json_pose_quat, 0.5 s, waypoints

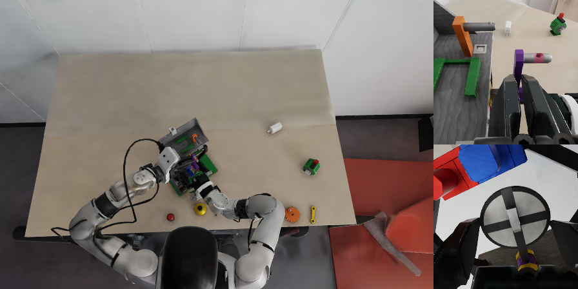R 340 63 144, 79 61 -3, -55 73 40, 63. L 324 45 237, 55 -73 -41, -79 -61 2, 6. Camera 26 -43 1092, 38 1 -92, 4 -100 1
{"right": {"position": [0.340, 0.063, 0.144], "rotation": [0.599, -0.091, 0.712, 0.355], "gripper": 0.063}, "left": {"position": [0.324, 0.045, 0.237], "rotation": [0.247, 0.756, -0.363, 0.485], "gripper": 0.006}}

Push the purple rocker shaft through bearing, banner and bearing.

{"right": {"gripper": 0.023}, "left": {"position": [0.330, 0.049, 0.237], "rotation": [0.246, 0.757, -0.363, 0.485], "gripper": 0.000}}
